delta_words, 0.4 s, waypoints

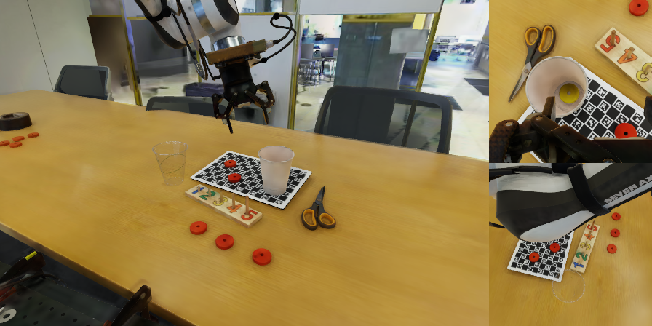R 14 233 666, 25 85 -46, -97 22 -12, 88. Camera 407, 0 44 90, 100 0 0

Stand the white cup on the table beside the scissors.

R left 16 down 37 away 30 tipnear 28 ccw 32 tipright 7 close 1
